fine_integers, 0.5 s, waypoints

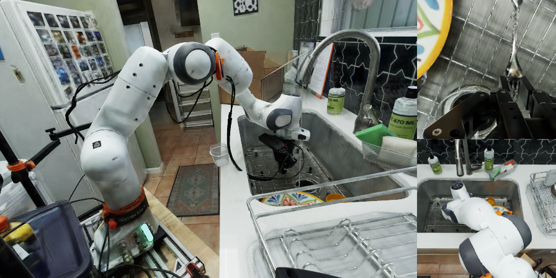R 614 -185 85, -8 4 -100, 37 93 1, 20. Camera -93 -593 659, 55 71 -43, 74 -66 -14
61450,-18548,8526,-5802,-29956,-381,1957

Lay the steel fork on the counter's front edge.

67882,-10901,14254,-5405,-30019,-260,2
